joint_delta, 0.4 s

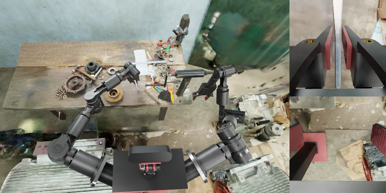R joints -69 61 127 -112 44 142 16, 450 -431 153, 3 1 -100, -2 -100 -1, 86. L joints 2 90 -24 -29 -71 73 -64, 666 63 88, 24 -11 -96, 20 -97 16, 12. Camera -136 30 1343, 47 -3 -88, -4 -100 1

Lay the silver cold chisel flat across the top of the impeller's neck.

L512455514419512563284488
